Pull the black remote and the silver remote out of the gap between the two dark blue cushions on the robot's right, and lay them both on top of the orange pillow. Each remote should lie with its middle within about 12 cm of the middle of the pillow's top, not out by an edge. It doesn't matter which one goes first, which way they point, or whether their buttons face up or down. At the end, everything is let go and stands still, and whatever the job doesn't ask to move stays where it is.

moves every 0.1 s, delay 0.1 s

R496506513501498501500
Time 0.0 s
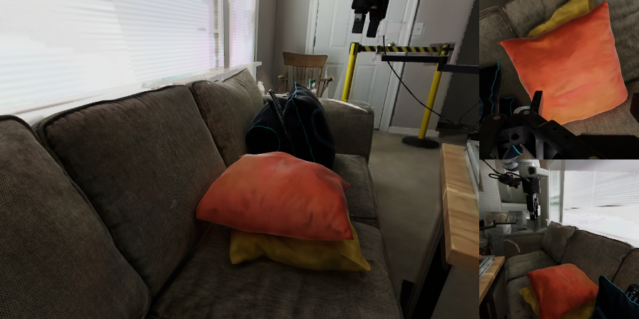C525 R572505429491600497432492427088e675409369

R492512527502497503500
R489517538503495504500
R489520547504494504500
R489522550504493503500
R488521552504493503500
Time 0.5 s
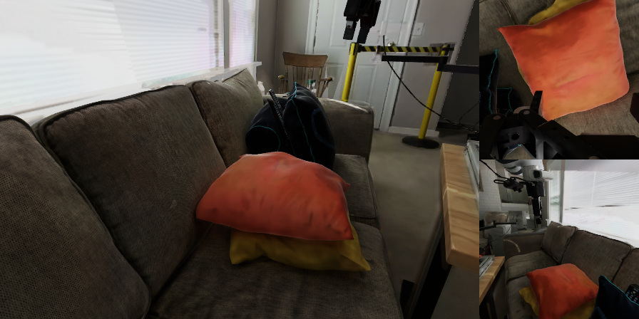C525 R569510439486599499436490424088e670407373

R487519553505493503491
R486518554505493503491
R485518553505492503493
R485519553505492503500
R484519553504493504500
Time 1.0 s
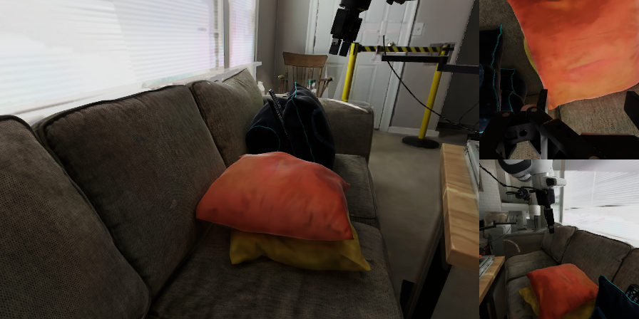C525 R565517456481598503442492419079e659405383

R483519552504493504500
R482519551504493505500
R481519551504493505500
R480519550504493505500
R480519551504493505500
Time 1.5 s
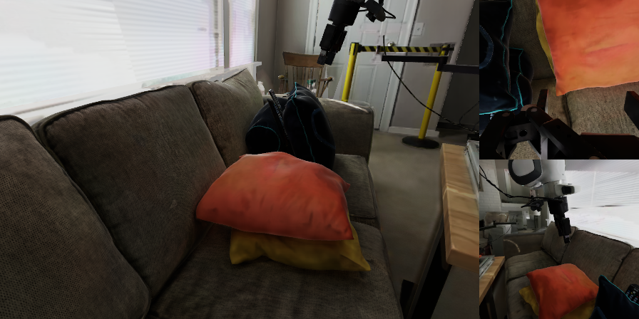C525 R561524471476597506448493415079e648405392

R479519551504493505500
R479519552504493504500
R480519552504493504500
R480520553505493504500
R481520554505493505500
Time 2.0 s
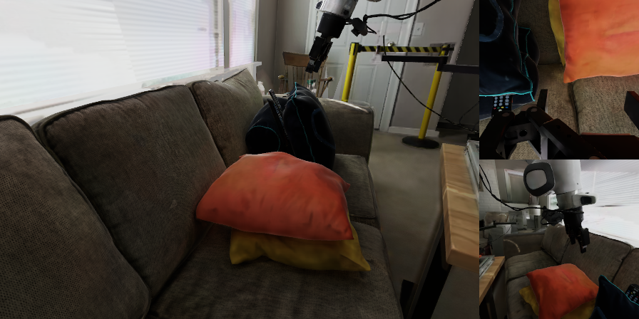C525 R556531487470595507455493411079e635409402

R482520555505493505500
R482520555505493505500
R481519555505493505500
R480520554505493505500
R480520554505493506500
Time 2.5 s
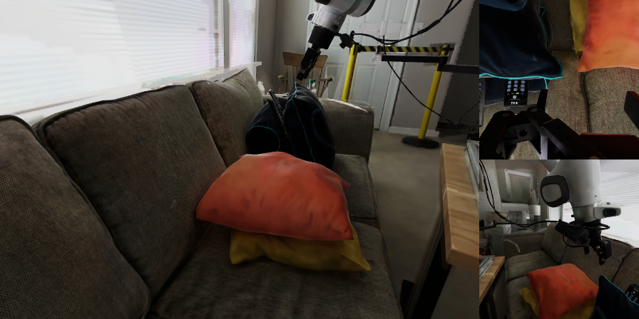C525 R551539505465593509463495407079e624417414

R479520553505493506500
R479520553505493506500
R479520553505493506500
R479519550504494506500
R483514539503495505500
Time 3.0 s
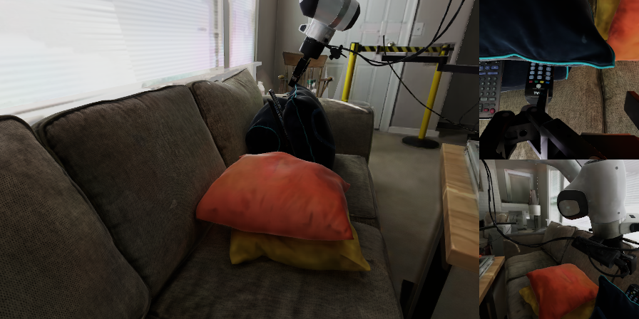C525 R547546520460591511469498405079e618425425

R484514532502496504500
R484513525501496504500
R484512521501497504500
R486511518500497504500
R488509516500498503500
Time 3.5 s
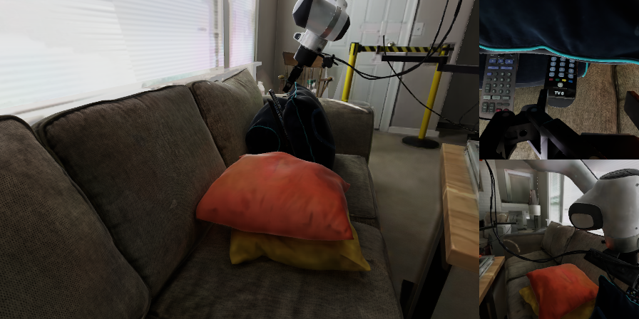C525 R543553530458590513472500404079e614434433

R490506514500498503500
R490505513500498503500
R491504512500498503500
R492504511500497503500
R492503511500497503500
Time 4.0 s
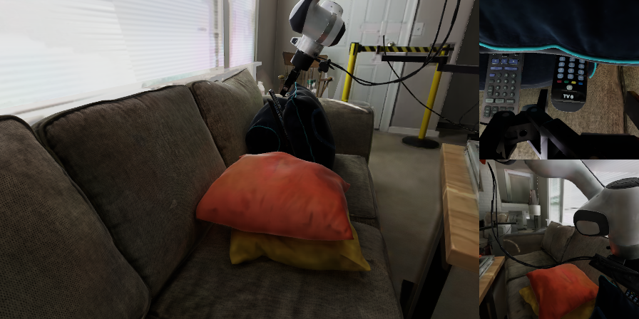C525 R542556533458590513472501404079e613438436

R493501509500498503500
R494499507500498503500
R494498505500498503500
R495497503499498503500
R495497503499498503500
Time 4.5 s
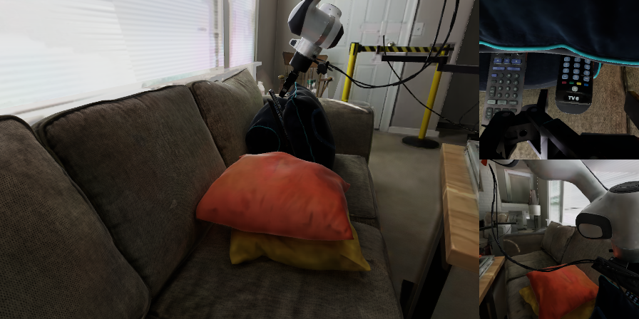C525 R541558535457589513472501404079e613440437

R496497503499498503500
R497497503
R498499502
hold
hold
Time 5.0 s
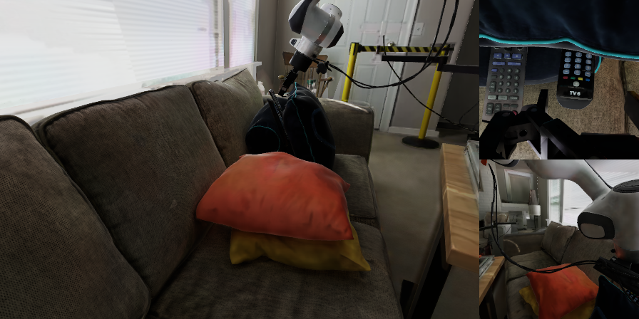C525 R540557536455588512474499403079e613440438

hold
hold
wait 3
R494511503498501501500
R488520506495501502500
R484526508493501503500
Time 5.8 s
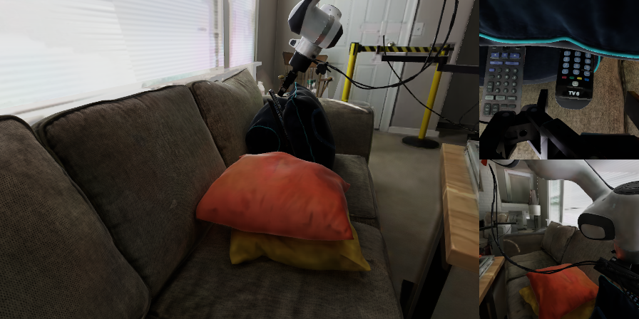C525 R538558535454588510475498403079e613442439

R485525510494502502500
R487523510495502502500
R488518508497503501500
R488514506497503501500
R489511505498503501500
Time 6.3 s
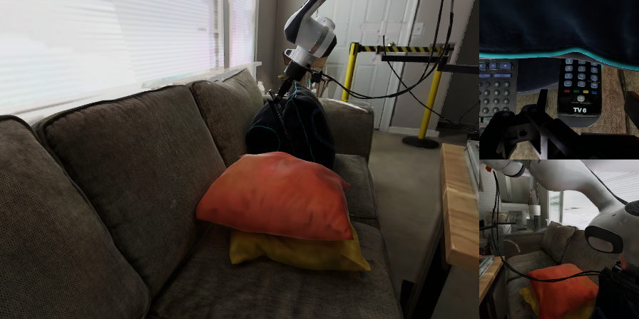C525 R535567537452588505476493403079e611450443

R491510504498503501500
R492509504498503501500
R494509503498503500500
R495506503498503500500
R496505502498503500500
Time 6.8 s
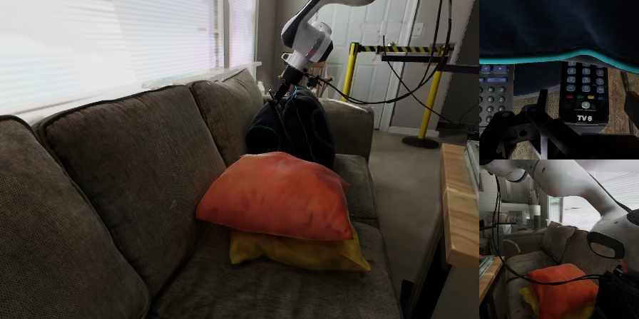C525 R532570538451587505475492403079e610454445

R496505502498503500500
R497503501498503500500
R498502501498503500500
R498501501498503500500
hold
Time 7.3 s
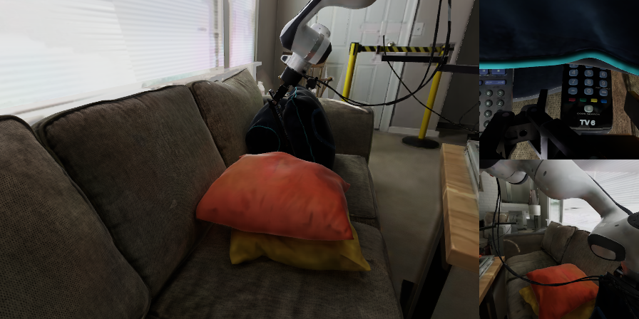C525 R531571538451587505475492403079e609455445

R499501500498502500460
R500501500499502499460
R500501500499501499460
R501501500500500499460
R501501500500500499460
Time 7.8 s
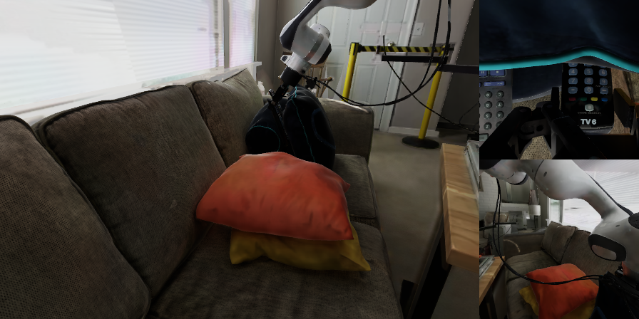C525 R531571538451587505473490404054e609456445

R501501500500499499460
R501501500500499499460
R501501500500499499460
hold
hold
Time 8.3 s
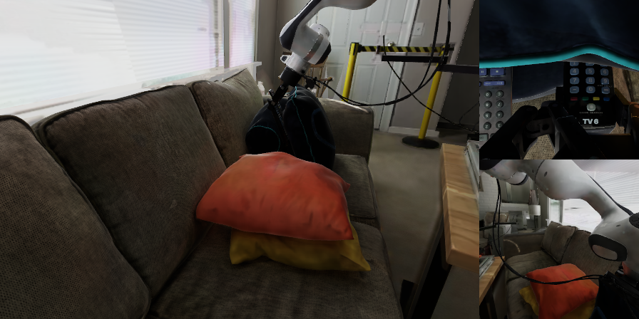C525 R531571538451587504473490404050e609456445

hold
hold
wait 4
R494483504
R487467507
R479448511
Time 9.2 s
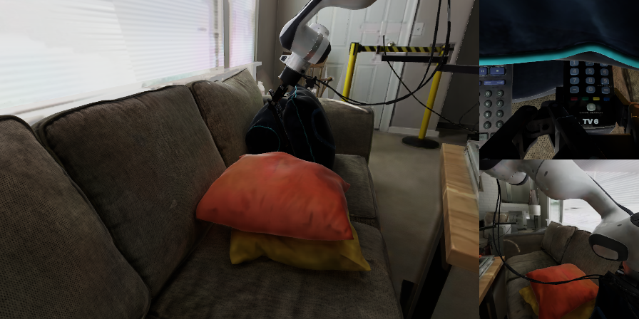C525 R530570539452588504474490404050e609456445

R472434513
R468425510
R466422506
R466427488
R466433472
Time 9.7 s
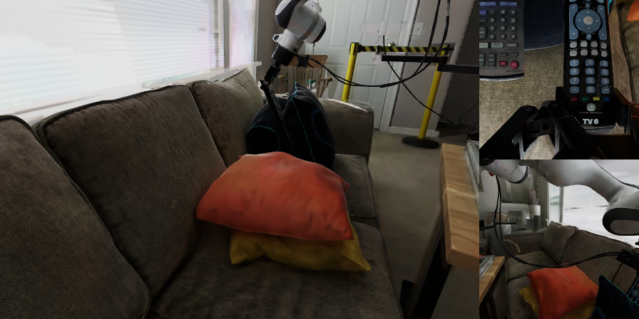C525 R520547544451587504474490404050e608452443

R472448459
R478458452
R486467448
R495475459
R497476460
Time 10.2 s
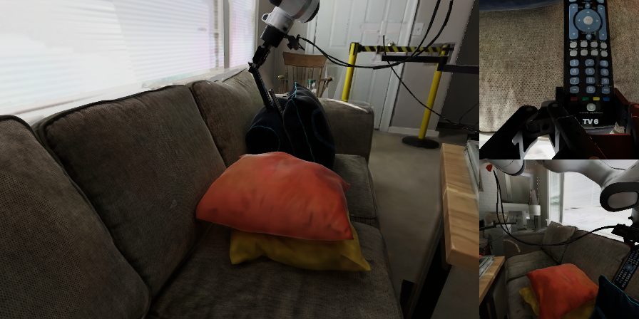C525 R509533531451587502475489404050e607444436

R497475459502502499490
R494472454502503499490
R496475460502502500490
R496477457502502499490
R499480454501502497490
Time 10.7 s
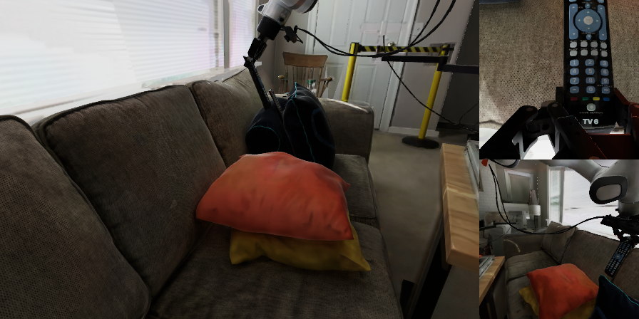C525 R504527518452588502475489404050e607436428

R499482450501502496490
R500484458501502497490
R502490457501502495490
R505497455500502493490
R506502451500502490490
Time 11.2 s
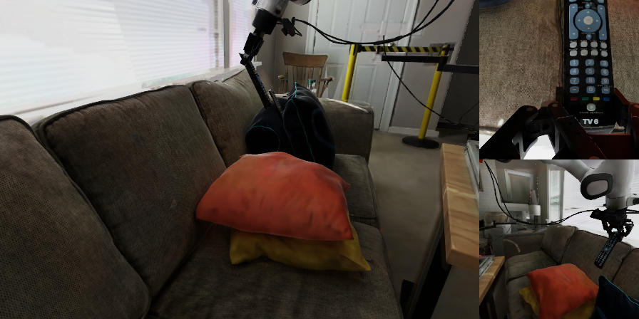C525 R502525505458591501474490404050e607430421

R506501458500502492490
R508506459499501491490
R512511459498501489490
R515516458497501487490
R512511465497501489490
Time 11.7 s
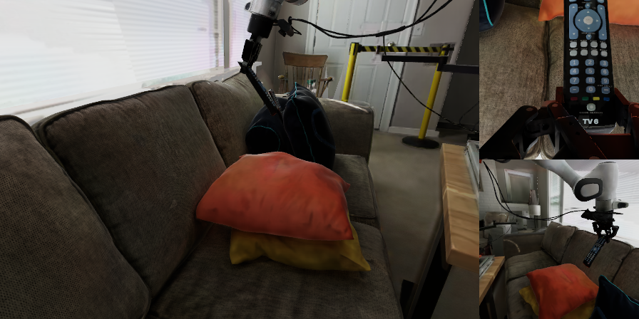C525 R504533490473596500473492404050e604429415

R511513465497501489490
R511517465497501488490
R511523463497501486490
R507520470498500489490
R506522470498500488490
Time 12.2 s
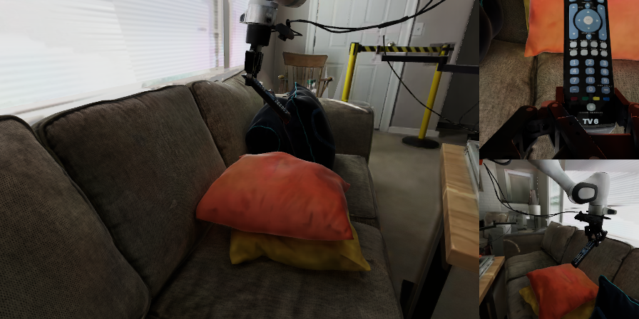C525 R507540479488599496471493404050e602429413

R506523469498500487490
R506525467497500486490
R502518474498500489490
R501519473498500489490
R502521472498500487490
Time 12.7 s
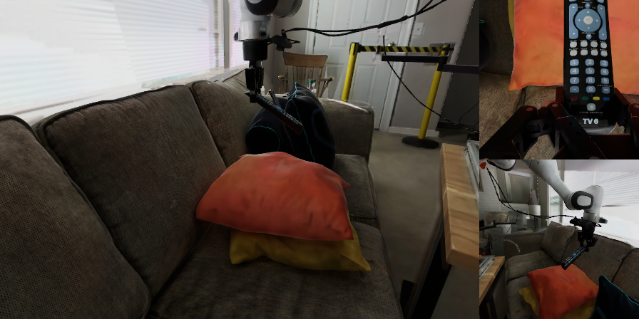C525 R512551467506599492471494404050e596434410

R503524468498500486490
R499519474499500489490
R499521473499500488490
R500522471498500487490
R502525467497500485490
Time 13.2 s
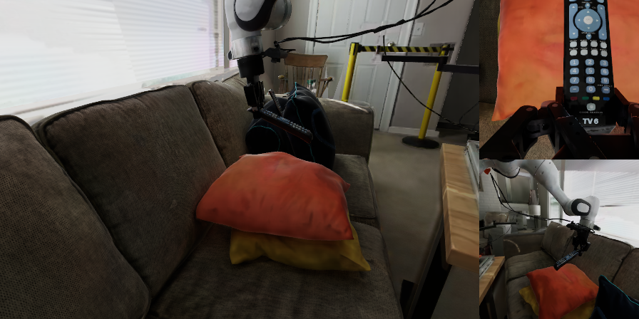C525 R515561457524597489470496405050e590441409

R499519473498500489490
R498521472498500489490
R499522469498500488490
R500525465497500486490
R497520470498499489490
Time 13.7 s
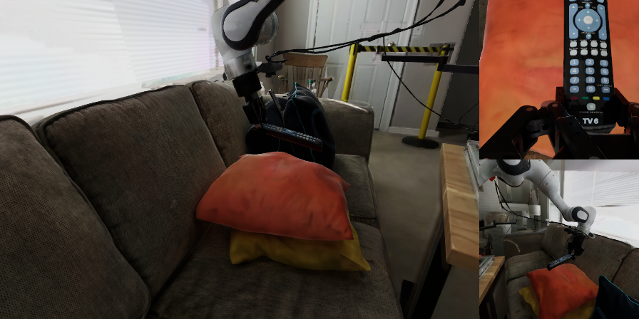C525 R518570448538591486470498405050e584449408

R496526473498499490490
R496530475498499490490
R497533474497500490490
R495528478498500492490
R493527484498500494490
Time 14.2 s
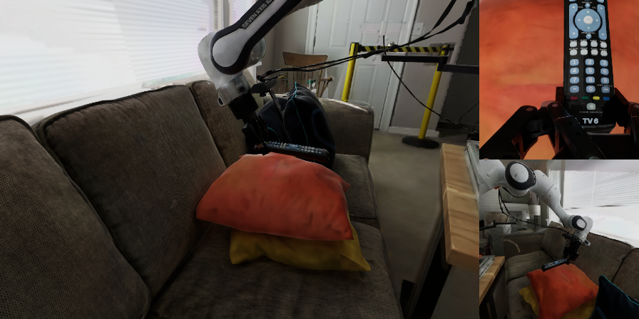C525 R521583439552584483470500405050e579462407

R492523488499499497490
R491519491
R491516491499500499490
R492512491
R492509491
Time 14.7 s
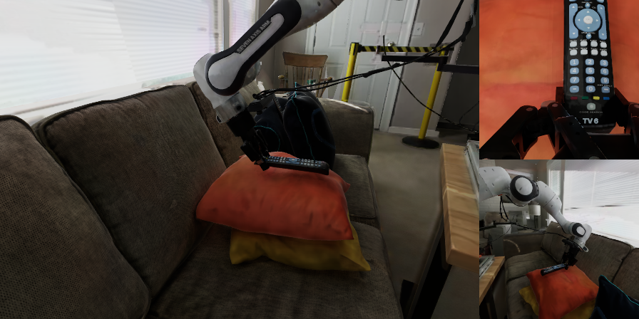C525 R521592438555582484470501405050e576473407

R492507491498500499490
R493505491
R492505491
R493506491
R493504490
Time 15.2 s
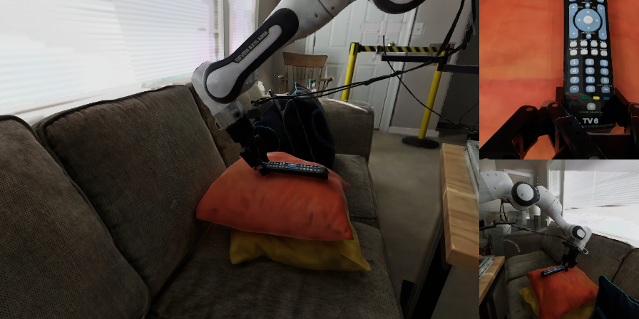C525 R521596438557581484471501404050e576477408

R493503490
R493503490
R493502490
R493502491
R494502492
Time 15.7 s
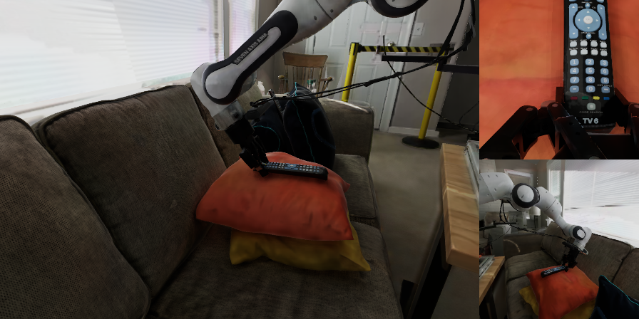C525 R520596437557580484471501404050e575479408

R496502493
R498502495
R499502497
R499502498
R499502498
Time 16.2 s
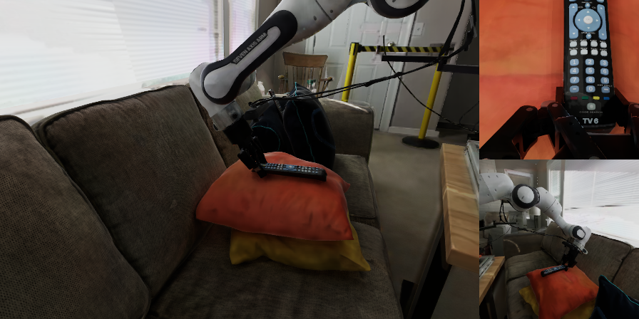C525 R519596436557581483471500404050e575479407

R499501498
hold
hold
hold
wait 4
R500500500500500500526
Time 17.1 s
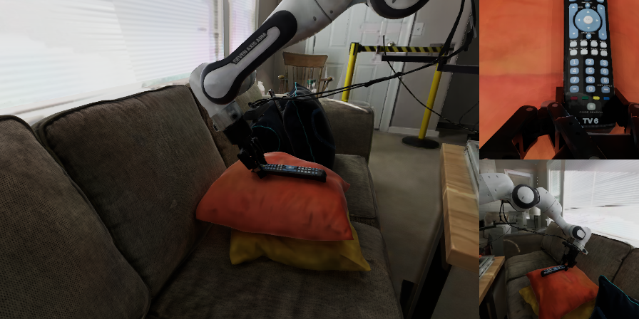C525 R519596435556581482470500405050e575479407

R500500501500500500526
R498481502501500502526
R497461506502499503520
R499441518504499507511
R505425527504499510500
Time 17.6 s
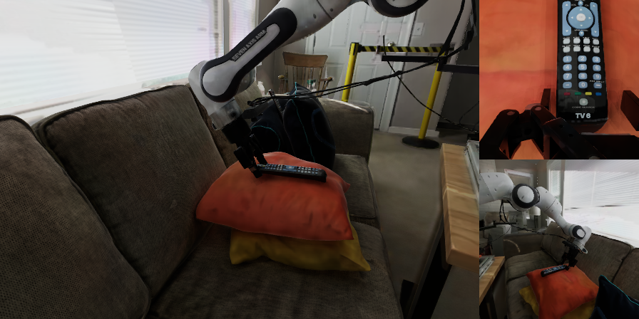C525 R516593435553583482469498405077e576475407

R512435524504498507500
R524439534503497510500
R532445544504496513500
R539447555505496516500
R538456542504496511500
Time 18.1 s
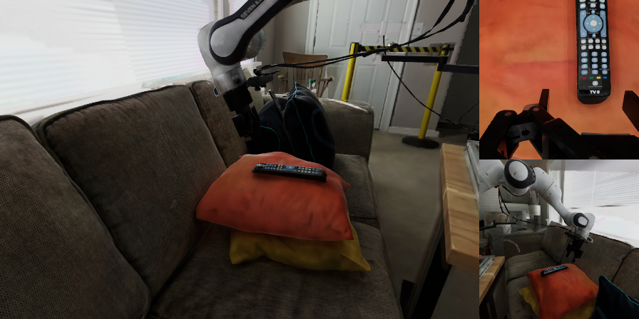C525 R514576446540591485468498405076e581457408

R540453541504495511500
R538452542505494513500
R538449549506494516500
R541445554506494518500
R543444556506494519500
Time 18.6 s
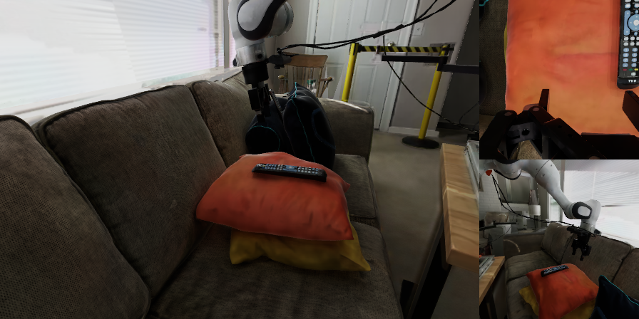C525 R521561467519598491468498405076e594438411

R540450550505495517500
R536458542504495515500
R531466536503495514500
R523477521502495510500
R521480523503495509500
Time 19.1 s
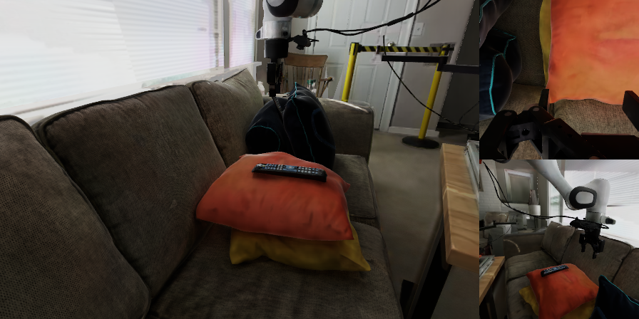C525 R529548485501600496469497405076e605428415

R520481527503495510500
R520480534504494512500
R519482526503495509500
R520484528503495509500
R518485530503495510500
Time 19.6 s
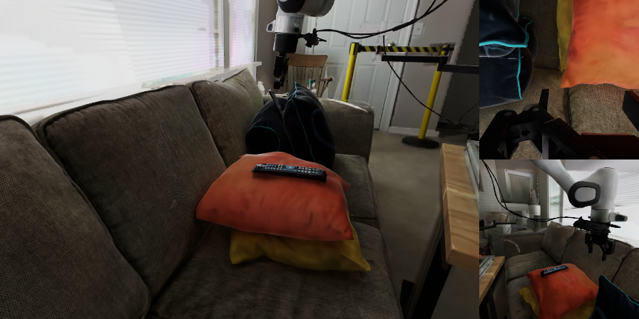C525 R533544498489599499470496405076e610426418

R517486536504494511500
R516488527503495508500
R515490531504495508500
R511492534504495509500
R510494542504494510500
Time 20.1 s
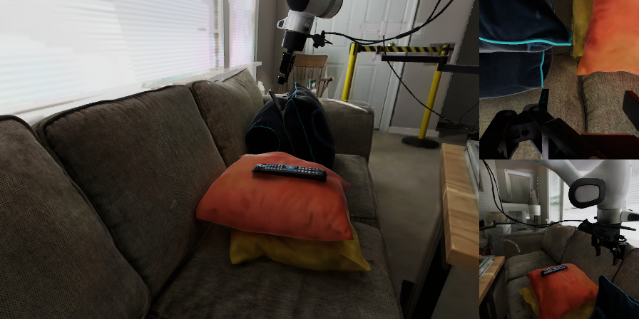C525 R537542511476597502470495405076e614426423

R509496535504494508500
R509501539504495507500
R506503541505495508500
R505505546505495509500
R505504538505495507500
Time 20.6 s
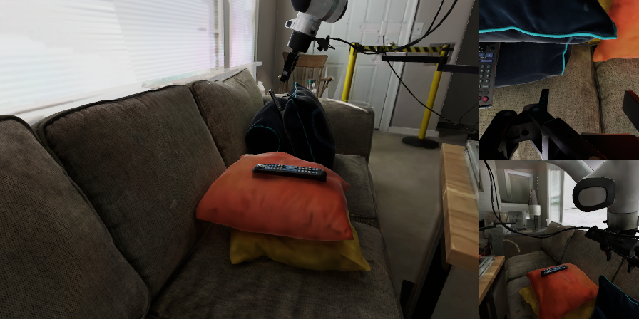C525 R540542524465594504471494404076e617430430

R506504540505495507500
R505504543505495507500
R505504548506495509500
R504503539505495506500
R505504541505495507500
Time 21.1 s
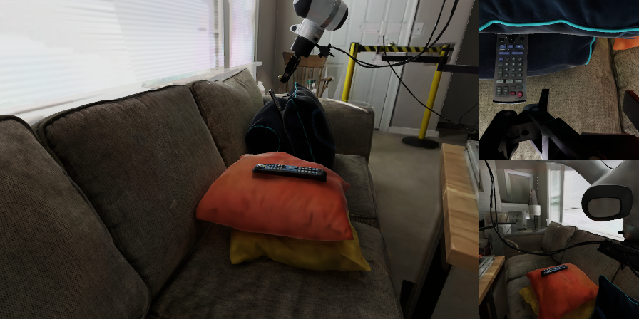C525 R543545539456590507472493404076e618437438

R503505543505495507500
R503505545505494508500
R503504538505494506500
R500507531504494505500
R496508524503494503500
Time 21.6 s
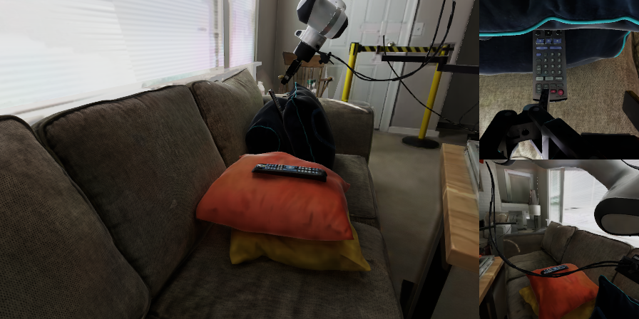C525 R545549552449585510472494404076e620446446

R492508520503494502500
R492508517503494502500
R494506515502494501500
R497504513502494501500
R499502512502494501500
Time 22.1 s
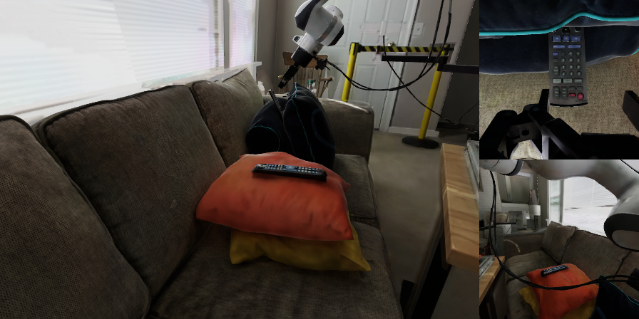C525 R542553557447584510472494404076e620453450

R499501511502494501500
R499501510502494500500
R499501509503494500500
R500500506503494500500
R501499504502494500500
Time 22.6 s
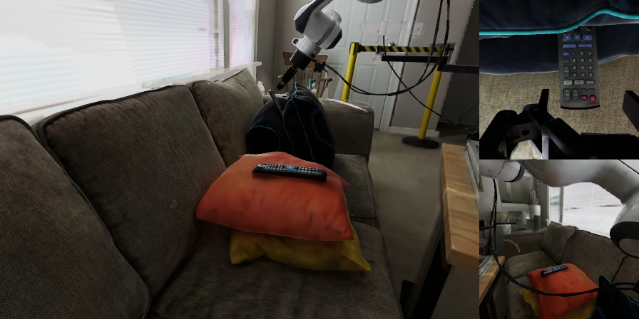C525 R541555561446583510472494404076e620458452

R502497502502494499500
R502495502502494499500
R502495501502494499500
R503495500502494499500
R504496500502495499500
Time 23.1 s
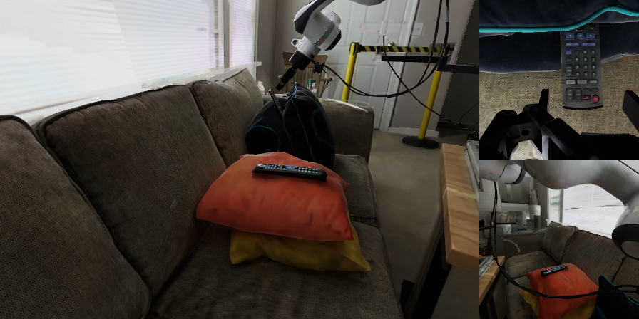C525 R540555562445583510474494404076e620459453

R504498500502497499500
R503499499
R501500498
R500500498
R501500498
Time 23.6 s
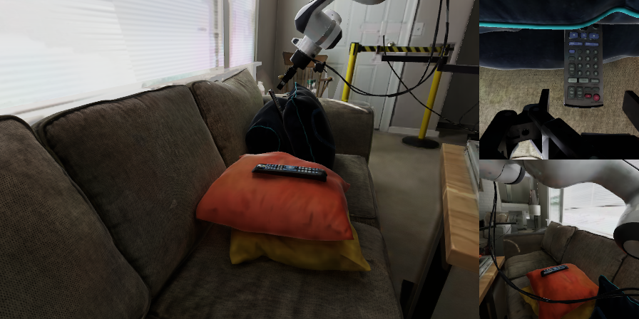C525 R541555562445583510477496403076e620459453

R501500498
R501500498
R501500498
R501500498
R501500499
R501499499
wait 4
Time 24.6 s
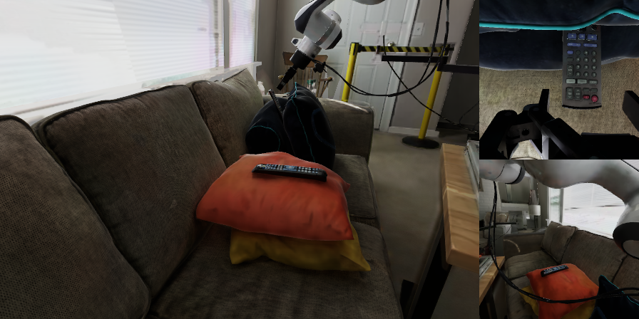C525 R541555562445583509478496403076e620459453

hold
hold
hold
hold
hold
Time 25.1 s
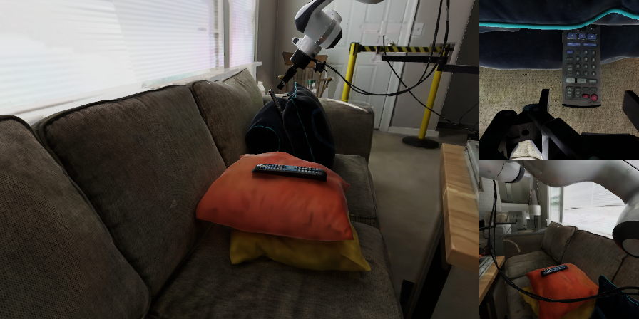C525 R541554561445583510477496403076e620459453

R494510501
R489517501501501500500
R485522502502502500500
R485523503503502500500
R486523504
R488520506
